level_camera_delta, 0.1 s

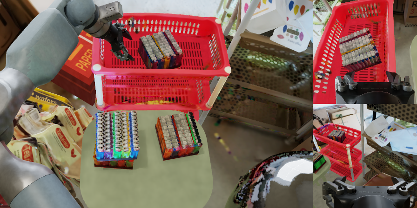R 732 628 345, -45 60 66, 83 2 56, 104. L 8 817 671, 50 82 27, 15 22 -96, 75. Camera 1500, 9 86 49, 99 -11 0

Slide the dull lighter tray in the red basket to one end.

L508503518501504502500
